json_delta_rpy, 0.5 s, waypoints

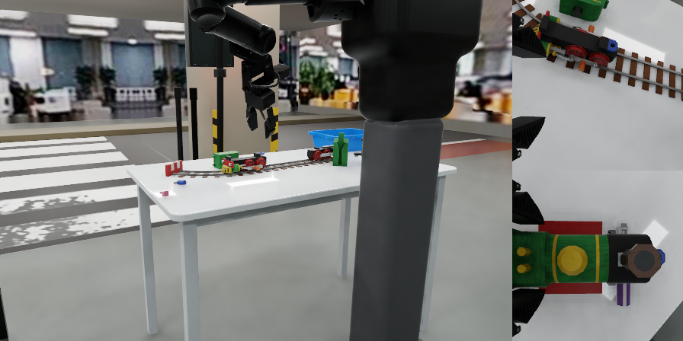R 396 -362 70, -14 -11 -98, -64 77 0, 70. L 382 208 179, 39 -29 -87, -90 -32 -30, 63. Camera -729 828 344, 86 -46 -23, -47 -88 0

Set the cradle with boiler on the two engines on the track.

{"right": {"position": {"x": -2.1, "y": 0.0, "z": -1.7}, "rotation": {"roll": -0.5, "pitch": -0.1, "yaw": 0.0}, "grip": 0.29}, "left": {"position": {"x": 0.1, "y": -0.3, "z": -0.1}, "grip": 0.63}}
